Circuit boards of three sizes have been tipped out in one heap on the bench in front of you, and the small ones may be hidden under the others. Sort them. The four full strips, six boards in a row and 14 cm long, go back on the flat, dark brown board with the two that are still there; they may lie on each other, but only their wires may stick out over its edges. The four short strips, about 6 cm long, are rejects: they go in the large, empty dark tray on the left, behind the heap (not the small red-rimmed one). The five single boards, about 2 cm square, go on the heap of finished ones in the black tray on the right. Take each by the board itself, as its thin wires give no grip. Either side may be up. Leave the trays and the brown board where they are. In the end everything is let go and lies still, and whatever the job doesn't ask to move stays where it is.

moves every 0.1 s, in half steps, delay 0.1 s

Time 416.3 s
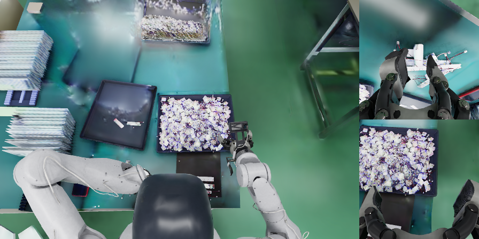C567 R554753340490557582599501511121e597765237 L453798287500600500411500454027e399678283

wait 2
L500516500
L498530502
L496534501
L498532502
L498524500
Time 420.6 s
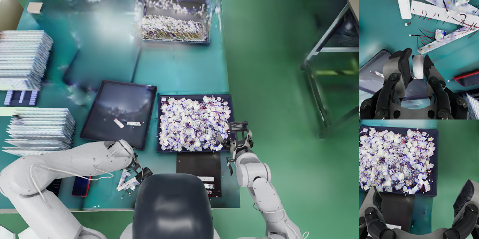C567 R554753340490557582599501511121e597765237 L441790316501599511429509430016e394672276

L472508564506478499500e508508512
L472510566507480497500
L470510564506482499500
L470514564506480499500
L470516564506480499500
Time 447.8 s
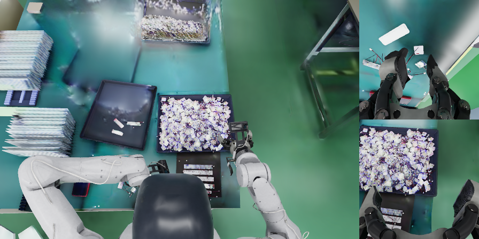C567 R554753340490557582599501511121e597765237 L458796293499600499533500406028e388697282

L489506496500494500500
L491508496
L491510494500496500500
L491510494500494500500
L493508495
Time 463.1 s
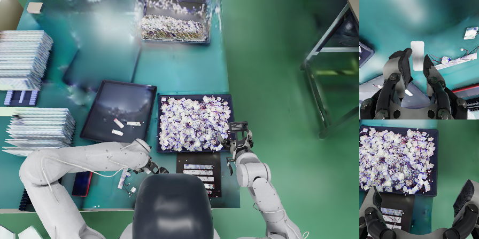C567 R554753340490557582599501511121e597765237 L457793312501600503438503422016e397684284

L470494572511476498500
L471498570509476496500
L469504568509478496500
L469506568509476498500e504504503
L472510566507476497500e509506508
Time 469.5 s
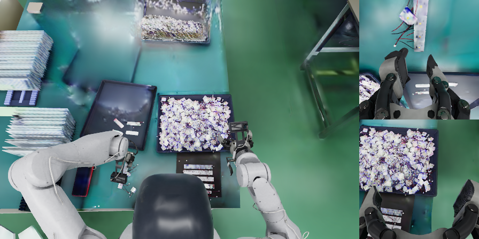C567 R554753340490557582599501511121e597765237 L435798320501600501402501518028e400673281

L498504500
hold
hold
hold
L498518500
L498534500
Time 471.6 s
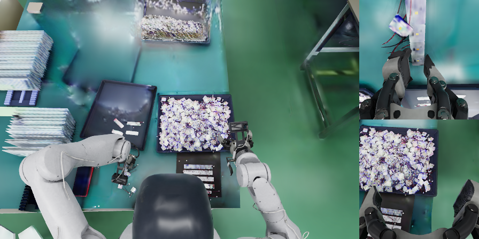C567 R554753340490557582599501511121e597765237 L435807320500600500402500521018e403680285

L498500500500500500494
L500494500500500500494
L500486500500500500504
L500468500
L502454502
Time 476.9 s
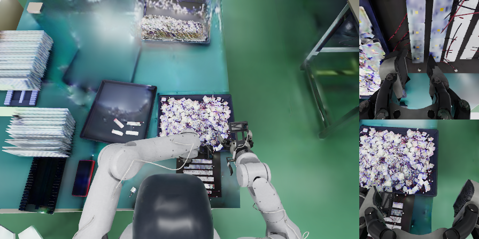C567 R554753340490557582599501511121e597765237 L506805322500600500499500400028e450693293

L480426498
L459410490e433438498
L471440495e449464501
L494478499
hold
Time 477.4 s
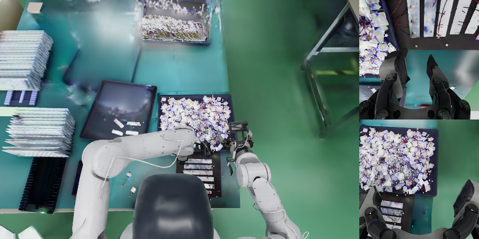C567 R554753340490557582599501511121e597765237 L502791320500600500499500400028e441684292

hold
hold
L476500487500508502500
L452500475500516500500
L439502466500516500500
L436502464500516502500
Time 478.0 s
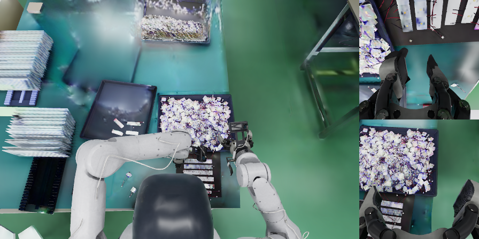C567 R554753340490557582599501511121e597765237 L494791316500600500490500401028e435682292

L436502464500516500500
L459500478500508500500e456496498
L457502478500508500500e454500498
L449504468500514500500
L436504460498516502500
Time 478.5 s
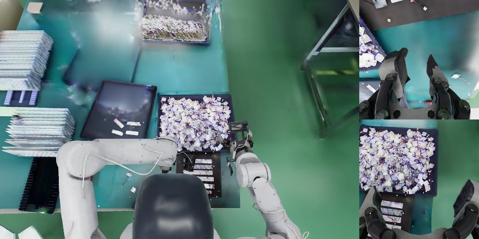C567 R554753340490557582599501511121e597765237 L482791310500600500479500402028e424679291

L462500477500508500500
L459502478500508500500e457500492
L447504470500514500500e443502487
L436506460498516500500
L462504475498508500500
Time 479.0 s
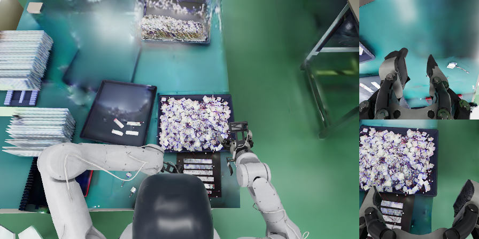C567 R554753340490557582599501511121e597765237 L469792302499600500467500405028e412677288

L461504479500508500500
L449506470500514500500
L434508459498514500500
L460504476500508500500
L465506479500508500500
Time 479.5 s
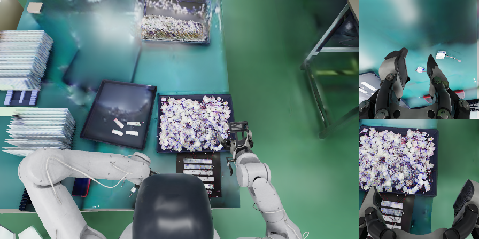C567 R554753340490557582599501511121e597765237 L456794294499600500457500410028e400677282

L461508479500510500500e457512482
L458508474498508500500e453516479
L468508478498506500500
L475508481498506500500
L480504486
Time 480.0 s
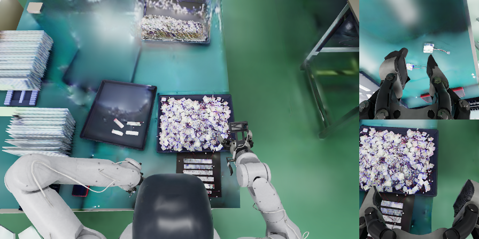C567 R554753340490557582599501511121e597765237 L449795290500600500450500413028e393678279

L484506489500504500500
L489506492
L491508492500504500500
L491508492498506500500
L490508490
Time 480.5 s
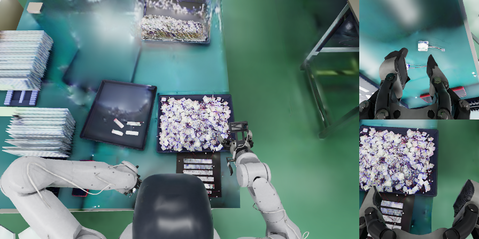C567 R554753340490557582599501511121e597765237 L446797289500600501447501415028e390679277

L489508492500504500500
L493506493
L497504493
L498502498
L499502496
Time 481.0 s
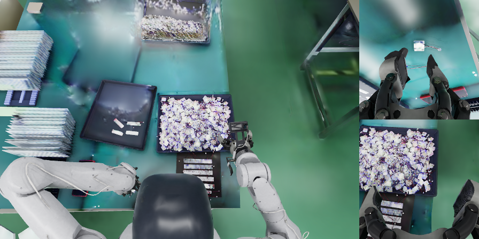C567 R554753340490557582599501511121e597765237 L444798288500600501444500417028e389680276

L500502498
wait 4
L498518500
L498534498
L497538495498502502500
L496532497
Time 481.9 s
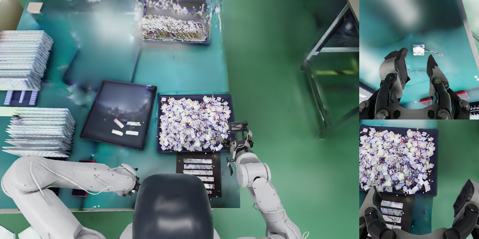C567 R554753340490557582599501511121e597765237 L444802287500600501444500417028e389682278

L498524500
L500520498
L500512498
L500508500e494512501
L500504502
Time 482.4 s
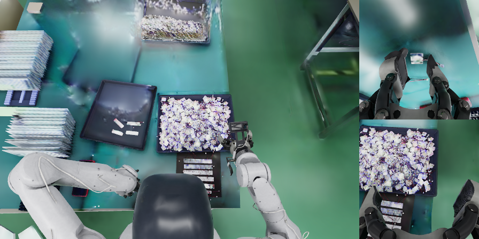C567 R554753340490557582599501511121e597765237 L444807287499600500443499418028e391686281

L500504502
L500504502500500498494
L500504502500500500494
L498504500500500500488
L496504497500500500488
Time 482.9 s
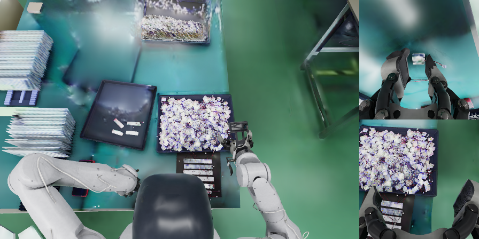C567 R554753340490557582599501511121e597765237 L444807288500600500443500418021e390687280

L495502495498500502489
L495502495498500502491
L497502495500500502494
L497502495500500502494
L497496495498500502504
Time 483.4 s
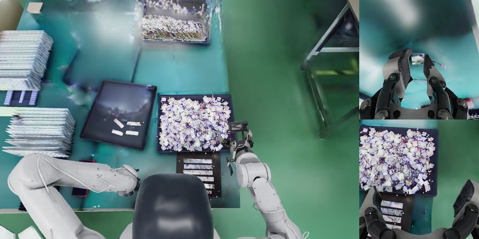C567 R554753340490557582599501511121e597765237 L444807288500600501444501417018e390687280

L497488495
L498470500
L501456504
L503446507
L503438507
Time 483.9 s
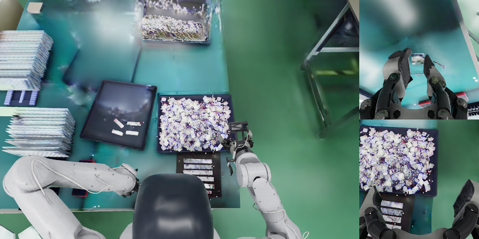C567 R554753340490557582599501511121e597765237 L443800286499600498444498417018e388683278

L502460509
L504484509
L501496504
L501496504
L501496504
L501496504
L502498502
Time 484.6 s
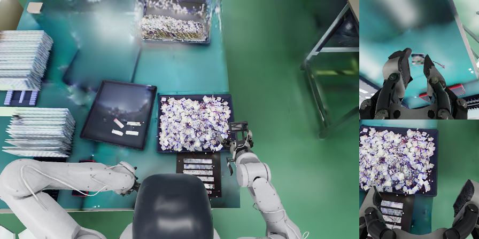C567 R554753340490557582599501511121e597765237 L443796287499600499444499417018e387679275

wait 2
L515486519505494497500
L530472536507490493500
L541474552510488492500
L546482559510488492500
L546488557509490494500
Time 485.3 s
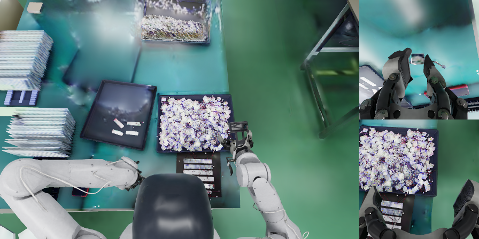C567 R554753340490557582599501511121e597765237 L450791295504600505450506414018e389678275

L532494536505492497500
L532498536503492496500
L540498548505490493500e518518522
L548496558507490493500e520522524
L532500536505492495500
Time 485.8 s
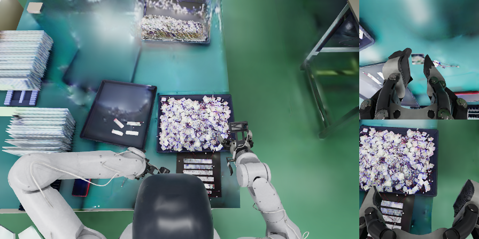C567 R554753340490557582599501511121e597765237 L460789307508599511458513410018e395679280

L534502537505492495500
L540504546505490495500
L549502556507488493500
L532502536503492494500
L532504534503494494500
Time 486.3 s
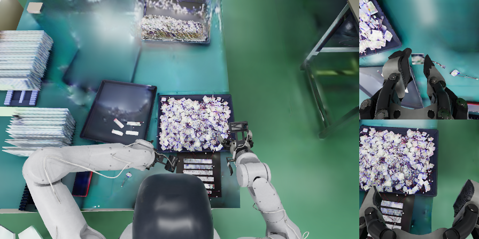C567 R554753340490557582599501511121e597765237 L469789319512598518466521408018e401682285

L542506546505490495500
L549506554507488493500
L534504537505492495500e517524515
L532508536503492494500e517530515
L542510546505490493500
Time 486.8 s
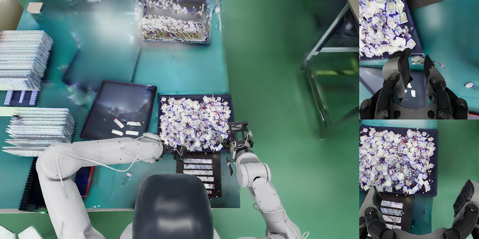C567 R554753340490557582599501511121e597765237 L479789331515596524475527407018e409686290

L547512553507488493500
L534510535503492496500
L532512534503492494500
L540516546505490493500
L547520551505490493500
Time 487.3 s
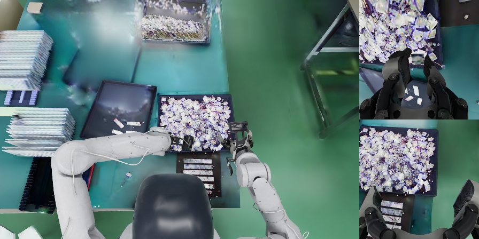C567 R554753340490557582599501511121e597765237 L489791343517593531485534407018e417692294

L534514535505492495500
L531522532505492495500e525540509
L537534541503492494500e535552510
L531532530501494496500
L517528515
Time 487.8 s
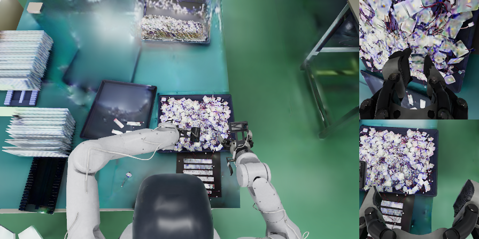C567 R554753340490557582599501511121e597765237 L498797353519591536493538408018e424700296

L511530508
L506522503500500500514
L502512498500500500511
L500504500500500500507
L500504498
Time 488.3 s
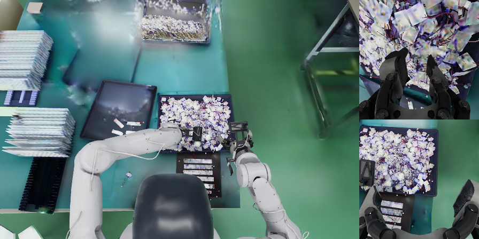C567 R554753340490557582599501511121e597765237 L499800355519591537493539408027e427703296

L500504498
L500504498
L500482500
L500458500
L484424487
L469408472
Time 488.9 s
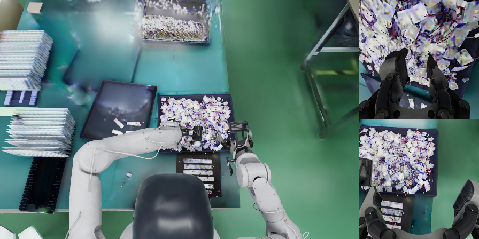C567 R554753340490557582599501511121e597765237 L498795353519591536493538408027e426701296

L479438482e455472490
L496476497e482498497
L503500496
L501502496
hold
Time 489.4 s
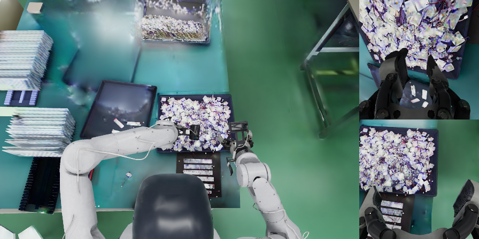C567 R554753340490557582599501511121e597765237 L495785351519591537493539408027e418695295

hold
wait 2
L481502484497508504500
L461504468493516507500
L446504462492518509500
L442504461494520509500
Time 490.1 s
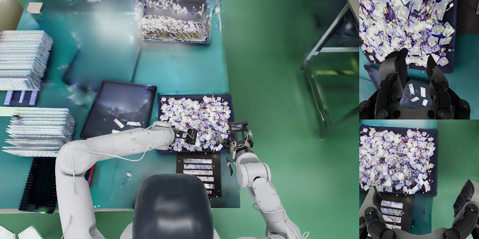C567 R554753340490557582599501511121e597765237 L490786346519593532484535407027e414694293

L444504461495520507500
L444504461495518507500
L443506459494518509500e451500481
L446506460494518509500e453504481
L449508458493518507500
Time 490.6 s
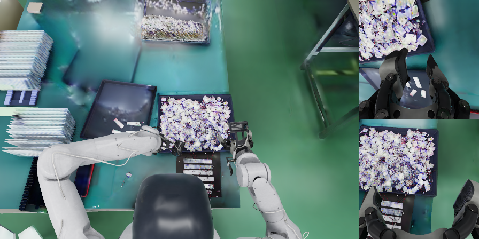C567 R554753340490557582599501511121e597765237 L475788335516596523465527410027e403691289

L445508455493520507500
L444508459495518507500
L446508460495518507500
L445508457492520509500
L444508459492518509500
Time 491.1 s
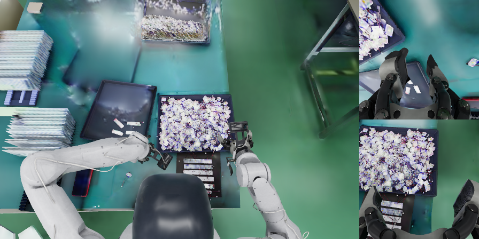C567 R554753340490557582599501511121e597765237 L462791324512598514448519417027e392691283

L446508462495518507500
L444510459495518507500
L447510458493516507500
L452512463493516507500e485480481
L459512470495514507500e494472487
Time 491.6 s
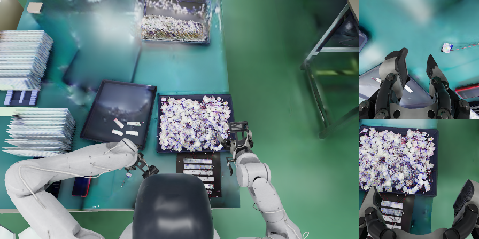C567 R554753340490557582599501511121e597765237 L448793313507600506433509426027e383691277

L464508477497512508500
L471506478497510504500
L479506484497506504500
L482506487497504504500e514468501
L487506492498506502500e523458506
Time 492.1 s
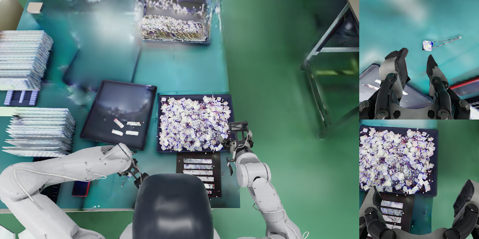C567 R554753340490557582599501511121e597765237 L441796307503600502427504432027e382688274

L485504495499508504500
L487506495499506504500
L491506494497506504500e523474508
L491506492497506504500e530466512
L486504499499506506500
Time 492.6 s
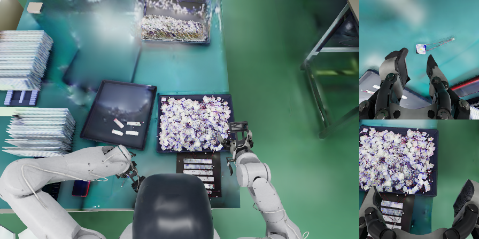C567 R554753340490557582599501511121e597765237 L439798305502600500423501436027e386682275

L492502501
hold
hold
hold
L497516504500502500500
L497532506502504500500
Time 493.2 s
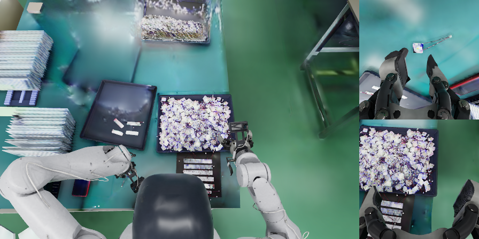C567 R554753340490557582599501511121e597765237 L437799306500600500421500439027e389681277

L496538499
L496534497e527500519
L498526500e529492518
L494518499
L498512500
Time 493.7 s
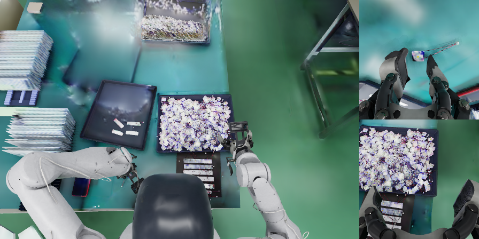C567 R554753340490557582599501511121e597765237 L437806306500600501420500439027e393682280

L501510496
L500506498
L500504500e513490505
L500502500500502500494e513490505
L498502500500502500494
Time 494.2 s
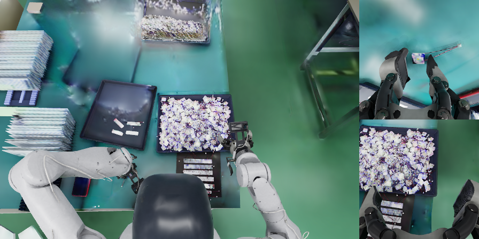C567 R554753340490557582599501511121e597765237 L437807306500600501420500440027e394682281

L498502498498500500488
L498502498498500500488
L498502500500500500489
L500502500500500500491
L500502498500500500494
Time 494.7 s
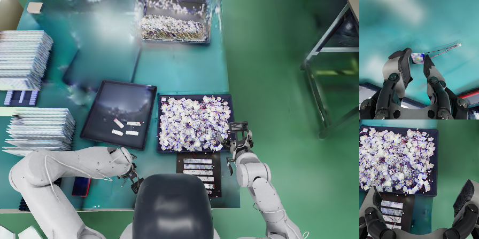C567 R554753340490557582599501511121e597765237 L437807306500600500420500440017e395681282

L498502498500500500494
L498494500500500500504
L498488500
L502470500
L504456501
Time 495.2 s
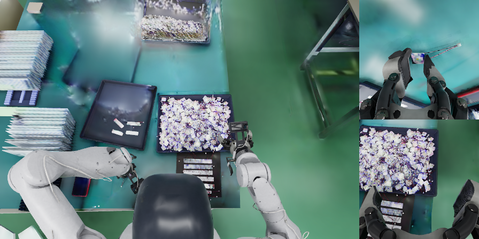C567 R554753340490557582599501511121e597765237 L436806305499600500420500440018e394680281

L504444503
L503440505e507448473
L503462505e511462484
L499486504
hold
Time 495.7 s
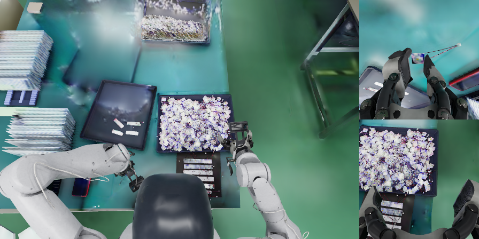C567 R554753340490557582599501511121e597765237 L437795306500600500420500440018e394672276

hold
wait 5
L517486517503490496500
L533474532508480491500
L543476551512478490500
L549484552510478492500
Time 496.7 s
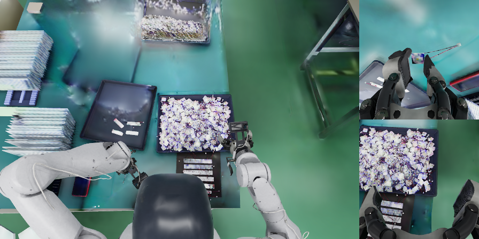C567 R554753340490557582599501511121e597765237 L441792309504600503426505433018e395671276

L553488555510480492500e535498521
L531494532505490495500
L529498532505488497500
L543500543507480493500
L553496553510478492500
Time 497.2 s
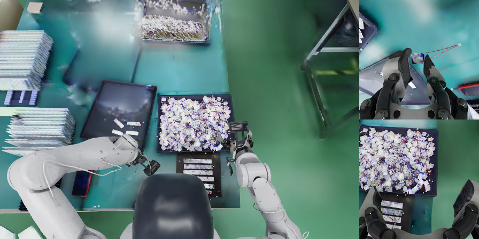C567 R554753340490557582599501511121e597765237 L453790322509599512441515421018e402671280

L529500528505488495500
L531502530505488495500
L543504543505482493500
L553502553508480491500
L553504553510478492500e522532524
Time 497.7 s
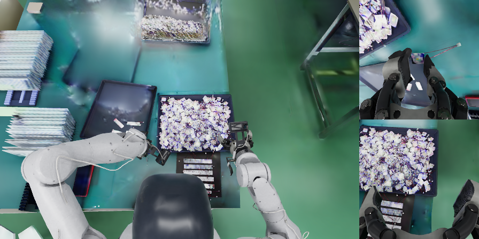C567 R554753340490557582599501511121e597765237 L462790331513597519453523415018e408674284

L554508551508478491500e522536524
L554510547506478491500
L552514548508478491500
L552518548510480492500
L550520548508480491500
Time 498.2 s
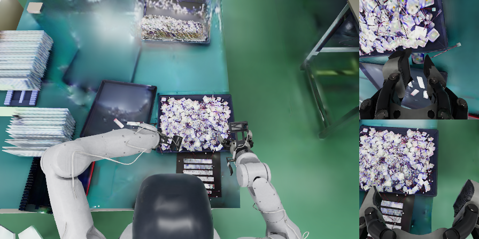C567 R554753340490557582599501511121e597765237 L475791344515594530474533409018e415682290

L549528544506480491500
L547538543507480493500
L530532524503488496500e522546514
L515526509e506534509
L507526507
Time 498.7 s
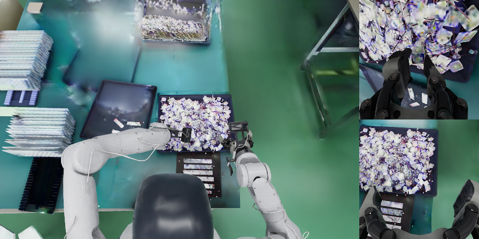C567 R554753340490557582599501511121e597765237 L485798354516591537489539409017e424691295

L504520503500500500514
L502510498500500500511
L498502500500500500507
hold
hold
